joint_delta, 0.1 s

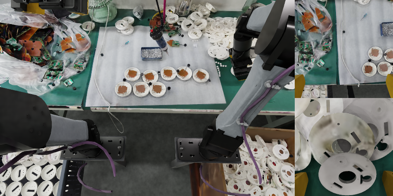R joints -19 114 72 -40 23 69, 336 -374 230, -2 -40 -91, -100 0 2, 83. L joints 12 77 97 -82 7 11, 279 228 523, 48 -2 -88, -2 -100 1, 93. Camera -85 9 768, 45 1 -89, 2 -100 0

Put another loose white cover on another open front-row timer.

R500500500499500500500
